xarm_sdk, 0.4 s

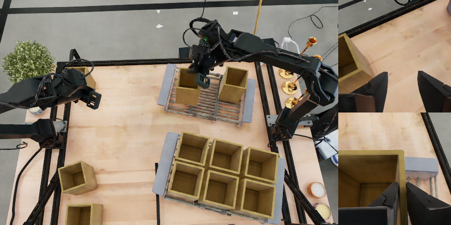R 193 -91 224, 11 61 -78, 98 -18 -1, 6. L 138 277 213, 54 -32 -78, -49 -87 1, 29. Camera -288 1 1034, 36 -1 -93, -4 -100 0
right.set_servo_cartesian([193.1, -91.4, 224.4, -179.5, -38.5, 79.4])
right.set_gripper_position(66)
left.set_servo_cartesian([137.7, 277.5, 212.9, 179.0, -39.1, -28.9])
left.set_gripper_position(313)

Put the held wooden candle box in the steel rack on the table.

right.set_servo_cartesian([242.5, -168.9, 218.1, -179.7, -38.9, 75.2])
right.set_gripper_position(0)
left.set_servo_cartesian([194.4, 319.5, 182.2, 179.7, -39.5, -3.3])
left.set_gripper_position(322)
